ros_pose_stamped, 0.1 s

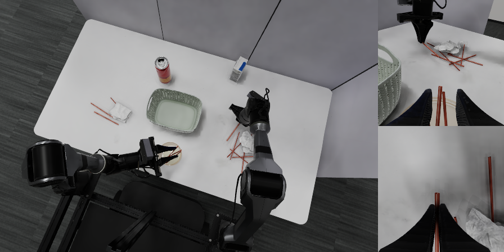R 424 -231 53, 5 1 -100, -31 -95 -3, 2. L 204 -17 122, 51 -82 -28, -83 -55 10, 23. Camera 147 -100 945, 20 7 -98, 32 -95 0
right_pose: {position: {x: 0.4242, y: -0.2314, z: 0.0527}, orientation: {x: -0.987, y: 0.156, z: -0.025, w: 0.011}}
right_gripper: {position: 0.0021}
left_pose: {position: {x: 0.2044, y: -0.0173, z: 0.1215}, orientation: {x: 0.718, y: -0.353, z: 0.508, w: 0.318}}
left_gripper: {position: 0.0232}

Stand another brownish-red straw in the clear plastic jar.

right_pose: {position: {x: 0.4272, y: -0.2195, z: 0.0733}, orientation: {x: -0.989, y: 0.138, z: -0.054, w: 0.022}}
right_gripper: {position: 0.0000}
left_pose: {position: {x: 0.2044, y: -0.0173, z: 0.1214}, orientation: {x: 0.718, y: -0.354, z: 0.508, w: 0.317}}
left_gripper: {position: 0.0235}
